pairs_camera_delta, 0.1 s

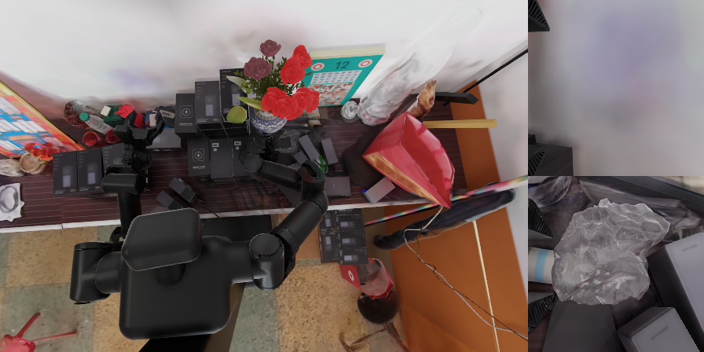R 55 -148 1225, 30 -11 95, 17 98 6, 56. L -490 -280 1015, 6 -91 41, 100 6 0, 103. Camera 1216, 0 -15 -99

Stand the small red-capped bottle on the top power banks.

R: position x=+0 y=-1 z=+4 rotation rx=-0.1 ry=+0.0 rz=+0.0 grip=-40
